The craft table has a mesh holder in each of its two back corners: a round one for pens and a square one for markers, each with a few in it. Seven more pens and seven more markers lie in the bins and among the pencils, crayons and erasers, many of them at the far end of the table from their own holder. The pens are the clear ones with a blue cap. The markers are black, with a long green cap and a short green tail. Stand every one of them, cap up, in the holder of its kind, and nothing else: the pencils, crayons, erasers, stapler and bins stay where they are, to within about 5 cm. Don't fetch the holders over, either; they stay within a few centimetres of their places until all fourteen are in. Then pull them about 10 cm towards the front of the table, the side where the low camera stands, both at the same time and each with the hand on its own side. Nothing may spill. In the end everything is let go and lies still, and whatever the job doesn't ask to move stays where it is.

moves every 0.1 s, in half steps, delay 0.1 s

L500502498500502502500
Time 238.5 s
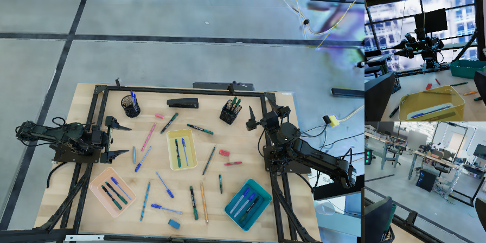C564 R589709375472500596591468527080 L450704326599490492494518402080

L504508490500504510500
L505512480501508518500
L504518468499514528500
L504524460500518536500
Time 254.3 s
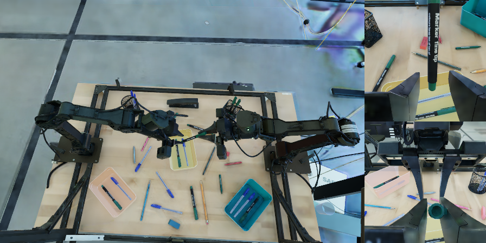C564 R518694331406533505505499600011 L501708328576565494492500400028

R510502538500510490490
R519504557497516486490
R529504571497522482490
R540504578495526478490
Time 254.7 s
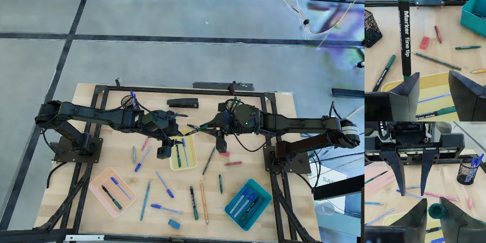C564 R520695340409540513514499599011 L501708328576565494492500400028

R552504586493530474490
R566502587491532472490
R580500582491534472490
R590500574489534473490
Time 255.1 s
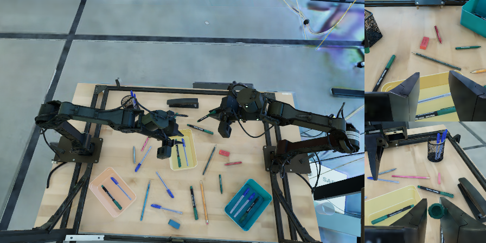C564 R534695358425558530537500593011 L501708328576565494492500400028

R597500565487534473490
R603496553485534475490
R604494539485534477490
R599494525483530477490
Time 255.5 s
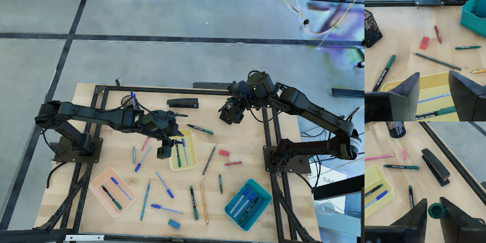C564 R552694369442572539556500583011 L501708328576565494492500400028

R593494516483528481490
R582494506487524483490
R566496501489520486490
R548494498492514490490
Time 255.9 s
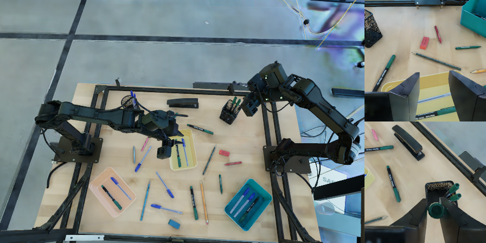C564 R570693371460583540570500572011 L501708328576565494492500400028

R530496497494508494490
R510498498
hold
hold
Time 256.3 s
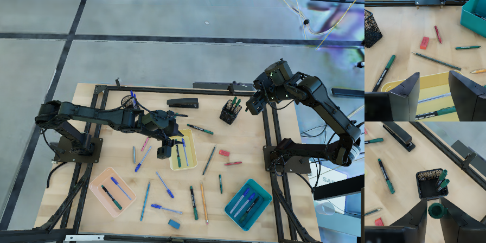C564 R576692371465585539574499568011 L501708328576565494492500400028

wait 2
L498502500
L496506498504504502500
L490514494510510506500
L486520493518516509500
L482528491523520513500
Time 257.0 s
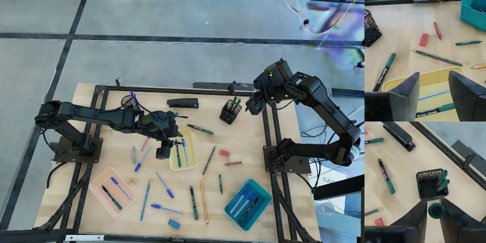C564 R575692371465585539574499568011 L499711327573568494486506401028

L477532489527524515500
L471538487531528517500
L467540486533534518500
L463542486535538520500
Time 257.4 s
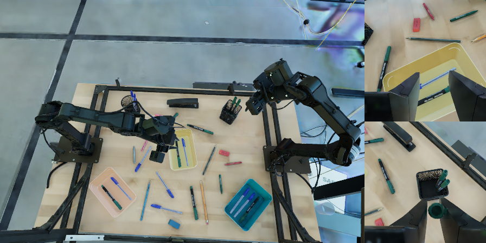C564 R575692371465585539574499568011 L494717325566575494468520407028

L459542488537542522500
L455542488537546524500
L451542486537550524500
L449542488537552524500
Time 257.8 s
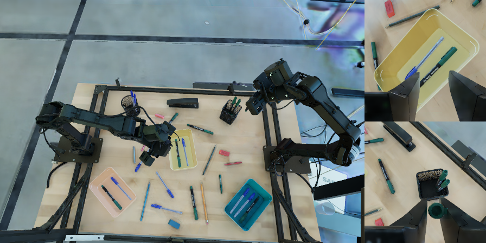C564 R575692371465585539574499568011 L484725323549587496435534432028

L447540491535554526500
L446536493533556526500
L446534493531558527500
L446530495527558525500
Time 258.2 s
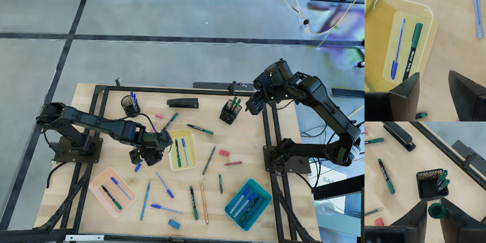C564 R575692371465585539574499568011 L474732322534594500412532466028

L446526497525556525500
L448522497523554525500
L452518498521552525500
L454516500517550523500
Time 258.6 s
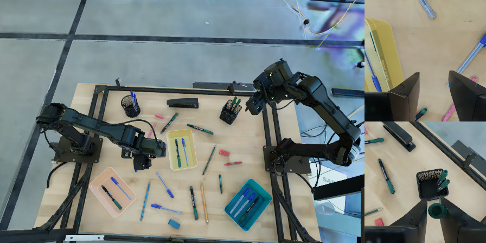C564 R575692371465585539574499568011 L463736322516598506402516512028

L458514502515546521500
L462510500511540519500
L468508500509534516500
L474506501507528512500
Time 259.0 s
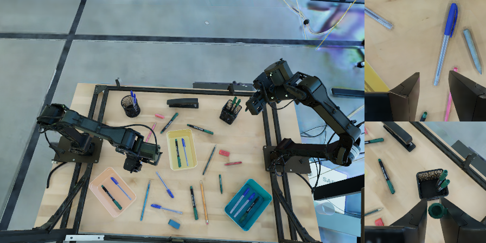C564 R575692371465585539574499568011 L456738323506599510407502538028

L480504501504520510500
L490502500504512506500
hold
hold
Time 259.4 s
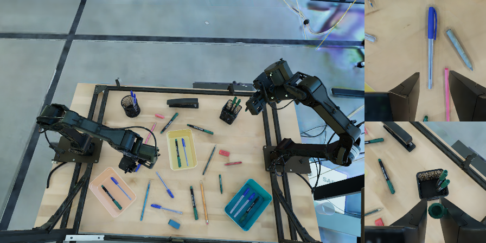C564 R575692371465585539574499568011 L453738323502599513413495549028

hold
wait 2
R492500508500504500490 L496508494
R487500519500508500490 L493516486
R481500523 L491522482500498500500
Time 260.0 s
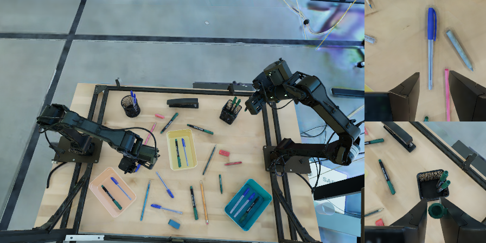C564 R574692371465585539574500567011 L453739322502599513413495549028

R481502523 L493524482
R481502521 L491524482
R483504521 L491524484
R483508521 L493524486
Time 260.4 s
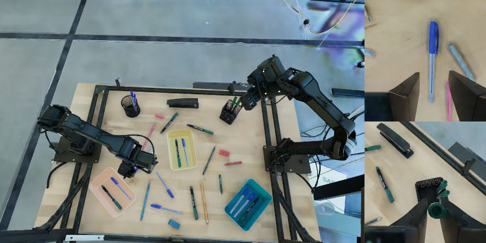C564 R571692376466585540576500565011 L451744319502599513413496548028

R481508521 L493526486
R483514519 L493526486500498500500
R485516517 L493528488
R487520517 L496530492
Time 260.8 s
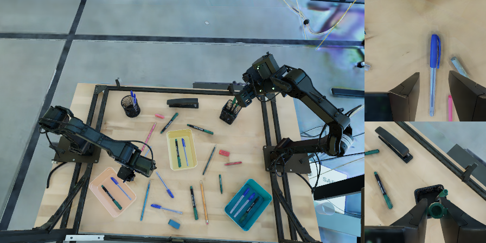C564 R567694380466585540576499565011 L450749316502599513412496548028

R489524515 L498530496
R492526508 L498530498
R496530504 L498530500
R498530502 L500524500
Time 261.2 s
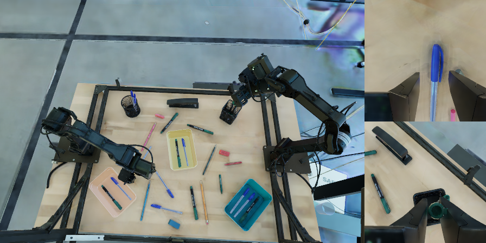C564 R565700382467585540576499565011 L449755315502599513412496548028

R500530500 L500520500
R500528498 L500518500
R498530496 L500516500
R496530496502500498490 L498510500
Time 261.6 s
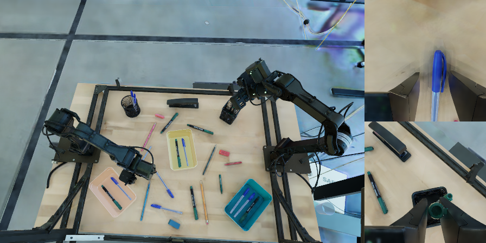C564 R565705382466585540576499565011 L449758315502599513412496548028

R494528496504500496490
R496528496504500494490 L498502500500500502472
R496528496504500494490 L498502502500500502472
R496530494504500496490 L498502502500500502485
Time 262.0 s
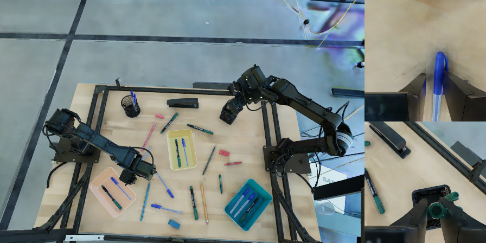C564 R564710381469585541575496566011 L450759315503599513412496548012

R496528494504500496490 L498502500500500500494
R496530496504500494490 L500490500500500500494
R494528496504500494490 L498480502500500500494
R494530496504500494490 L500472500
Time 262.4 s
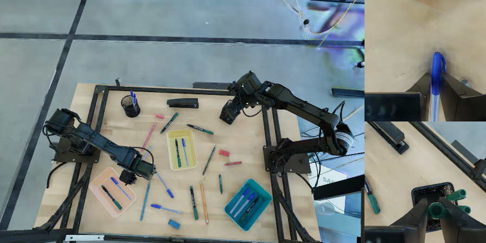C564 R563716380472585544575491566011 L449758315501599514412495548007

R494528494 L502472500
R496528494504502496490 L504470498
R496530494504502494490 L502470500
R496530496504500494490 L504470500
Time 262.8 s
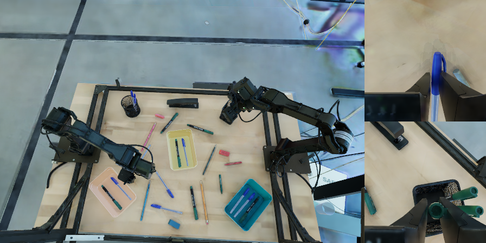C564 R562721379474585546574487566011 L449753315502599514412495548007

R496530498 L502472500
R496526498502500496490 L502470498
R498526498 L502472498
R500520498 L502472500
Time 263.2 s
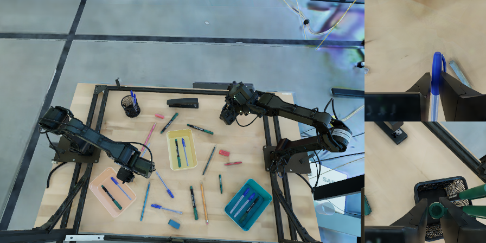C564 R561726378476585547574484566011 L449748315502599514412495548007

R502518500 L504470500
R500512498 L502470500
R502506498 L502470500
R502502500502500498514 L502472500
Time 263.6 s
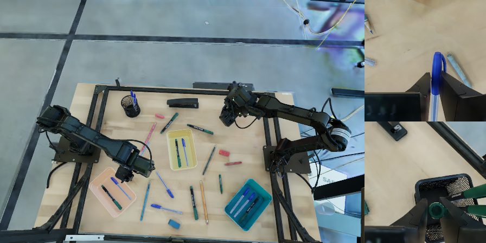C564 R561729378477585548574484565011 L449742315502599514412495548007

R500502500502500498511 L502472498
R502502500500500500509 L502482498
L502482500498488498494
L502480500498476496494
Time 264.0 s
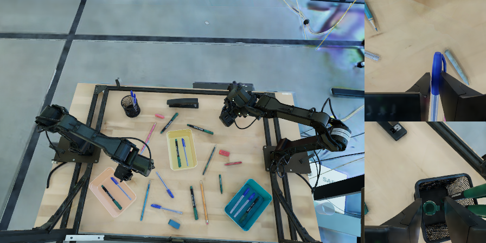C564 R561729378477585548574483565021 L449738315502599514412495547007

R500498498 L502480500498474496494
R500488500 L502480500498470496494
R500478500 L502474498498464496494
R498472500 L502472498498460494494
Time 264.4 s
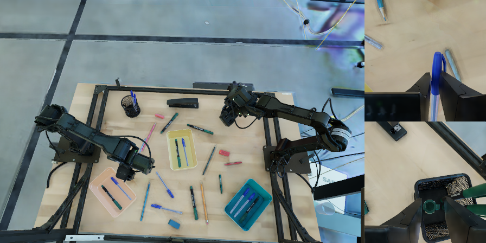C564 R561728378477585548574483565021 L449734315502599513404498529008

R500474500 L502470498498460494494
R500472502500500500506 L502472500498460494494
R500472500500500500506 L500470500496460496494
R500484500 L500482500498476496494
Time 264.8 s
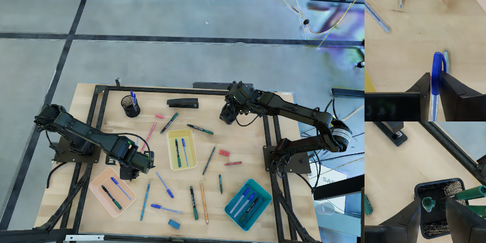C564 R561722378477585548574483565024 L449729314501599513400501501008

R500494500 L502492500498492498494
hold
hold
hold
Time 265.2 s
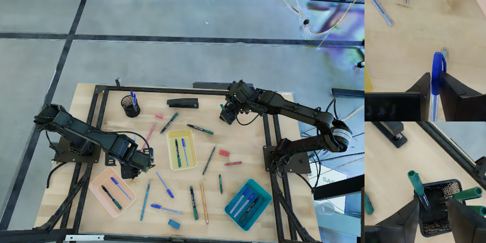C564 R561721378477585548574483565026 L449728315501599513400502494008

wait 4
L500498502500496498494
L505494512500488496494
L509488526498474492494
L516480537495458486494
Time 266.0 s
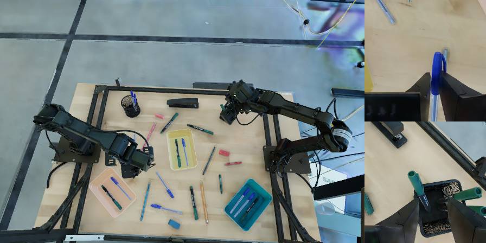C564 R561721378477585548574483565026 L450727316503599512401504489008

L516472549495446480494
L517468561493436476494
L514464573491426474494
L510460582491420472494
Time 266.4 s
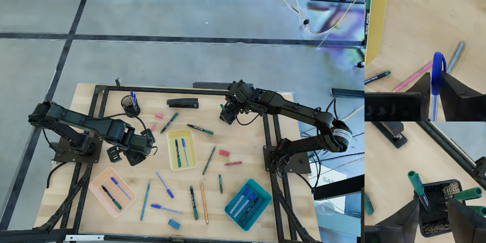C564 R561721378477585548574483565026 L453721327514598511418518446008

L502456586490414468494
L496454588488412467494
L490452591488410465494
L480452593488410463494
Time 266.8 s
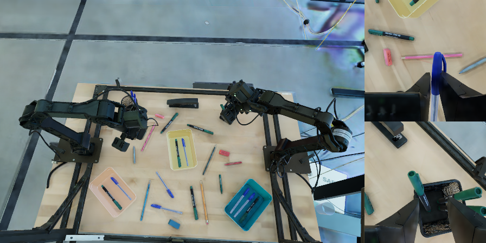C564 R561721378477585548574483565026 L454713342526595516462526411008

L474450587488412461494
L466452582488416463494
L464454574490422462494
L461458568490428464494
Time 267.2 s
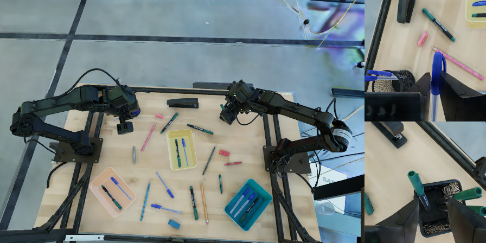C564 R561721378477585548574483565026 L450703358537588529525521405008

L461464558492436466494
L462468548493446470494
L468472536495456474494
L475480525497468482494
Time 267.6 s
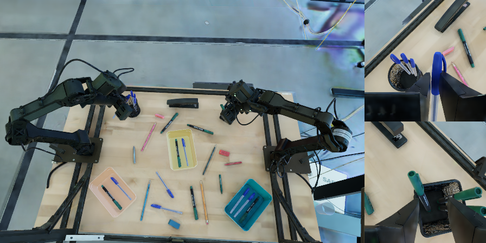C564 R561721378477585548574483565026 L443696369541581542565506425008

L485490515498480490494
L492496506500492496494
hold
hold
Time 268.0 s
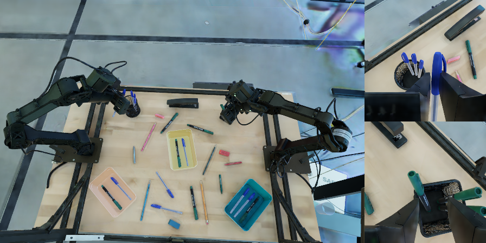C564 R561721378477585548574483565026 L441694372541579546574501433008

hold
hold
R496502496500498498500
R485504483498492498500
R470506465494484496500
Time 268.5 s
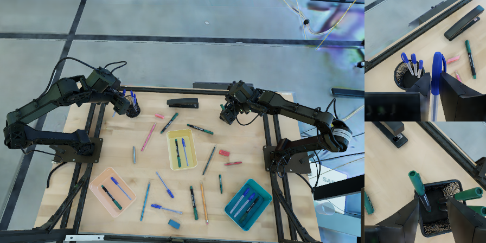C564 R560721377477585547572483567026 L441694372541579546574501433008

R459510446492476496500
R450512428490468494500
R446518409488462491500
R445518391485456489500
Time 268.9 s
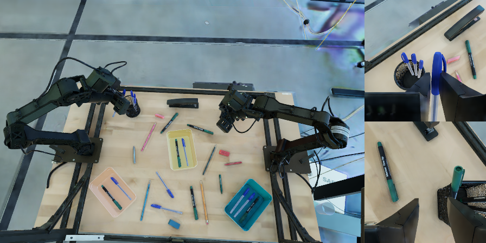C564 R552723366472588538559485579026 L441694372541579546574501433008

R450518374485450487500
R457518360485446485500
R471520349485444483500
R486520340487442481500
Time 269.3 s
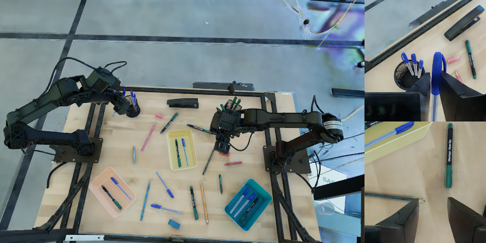C564 R542727340471594519527489596026 L441694372541579546574501433008

R504520338489442479500
R522518337489442477500
R540516342491442476500
R555514351493444476500
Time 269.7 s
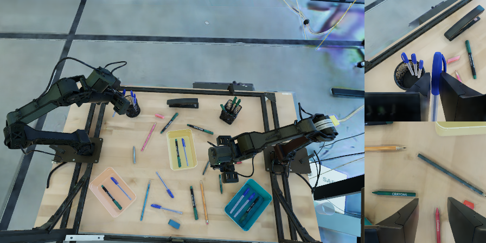C564 R544730308482598501487496599026 L441694372541579546574501433008

R567514363495446478500
R576512378497448478500
R583510394501452478500
R584508410501456480500
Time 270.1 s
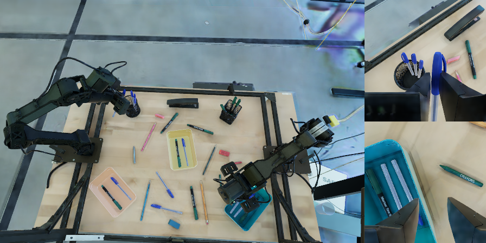C564 R557733282498600494451504587026 L441694372541579546574501433008

R579506426501462484500
R571506442503468486500
R558504457503474488500
R545504472504482492500
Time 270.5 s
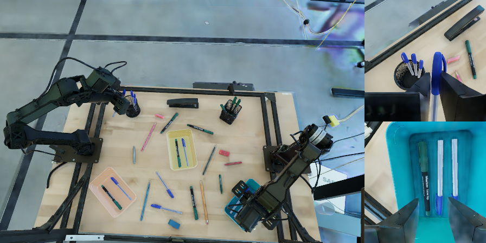C564 R574734267511599498430510571026 L441694372541579546574501433008

R525502485502490496500
R510502494
hold
hold
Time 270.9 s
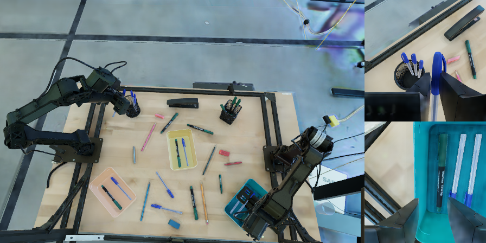C564 R577734265513599499427510568026 L441694372541579546574501433008

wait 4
R494508496 L499500512510500492494
R488516493 L497500524521500481494
R486522491 L495500530527500477494
R486522493 L495502530527500477494
R486522491 L495502530527500477494
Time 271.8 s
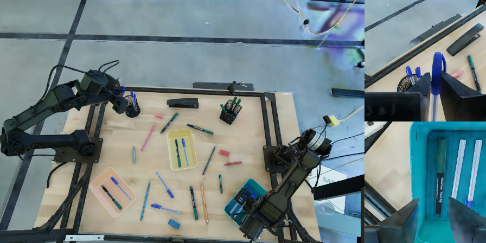C564 R574738264513599499428510568026 L440694378551564558575501433008

R488524491 L493502530527500477494
R488522491 L493500528527500477494
R488524493 L495502528527500477494
R488524495 L495504528527500477494
